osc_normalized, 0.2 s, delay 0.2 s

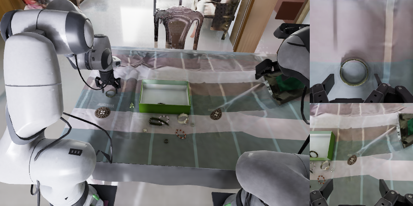R 344 -358 386, 48 2 -88, 2 -100 -2, 88. L 614 321 20, -3 -1 -100, -1 -100 1, 79. Camera -214 24 800, 70 2 -72, 6 -100 2

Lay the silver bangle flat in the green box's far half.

[0.000, 0.000, 0.000, 0.000, 0.000, 0.000, -1.00, -0.002, 0.001, -0.015, 0.000, 0.000, 0.000, -0.79]
